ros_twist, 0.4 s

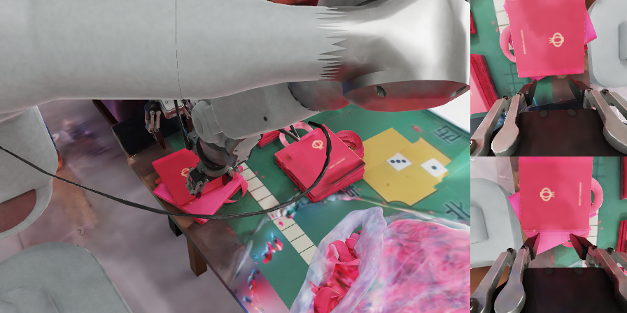R 319 -71 58, 8 27 -96, 99 -8 6, 62. L 334 95 57, 3 -18 -98, -99 9 -5, 61. Camera 20 -568 778, 40 55 -73, 81 -59 0

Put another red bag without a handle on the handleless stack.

right_twist: {linear: {x: 0.001, y: 0.014, z: -0.027}, angular: {x: 0.00, y: 0.00, z: 0.00}}
right_gripper: {position: 0.061}
left_twist: {linear: {x: 0.000, y: -0.014, z: -0.028}, angular: {x: 0.00, y: 0.00, z: 0.00}}
left_gripper: {position: 0.061}
